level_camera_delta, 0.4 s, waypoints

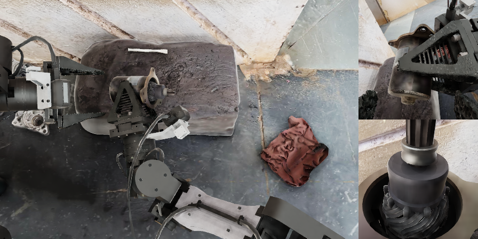R -70 599 285, -15 -17 97, 36 91 21, 55. L -130 578 269, 96 24 14, 6 32 -95, 73. Camera 871, 3 93 36, 100 -3 0

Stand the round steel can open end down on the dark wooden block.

R498505500499499497459 L532531520511504511499
